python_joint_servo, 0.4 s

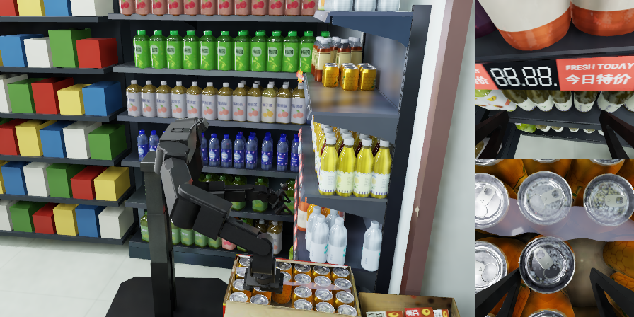R joints -79 73 100 -61 9 69 -43, 460 -541 -536, 5 45 -89, 99 -13 0, 76. L joints 7 -10 -1 87 0 0 -34, 616 273 -644, 86 9 -51, 0 -98 -17, 99. Torso joints 100. Base. Camera 410 -1655 324, -3 94 -34, 100 3 0
right.servo_j([-1.372, 1.277, 1.751, -1.066, 0.163, 1.210, -0.748])
right.gripper.move(0.076)
left.servo_j([0.116, -0.168, -0.017, 1.510, -0.005, -0.003, -0.599])
left.gripper.move(0.099)
torso.move(0.100)
base.move(0.000, 0.000, 0.000)

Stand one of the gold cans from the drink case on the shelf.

right.servo_j([-1.337, 1.274, 1.732, -1.089, 0.095, 1.194, -0.680])
right.gripper.move(0.077)
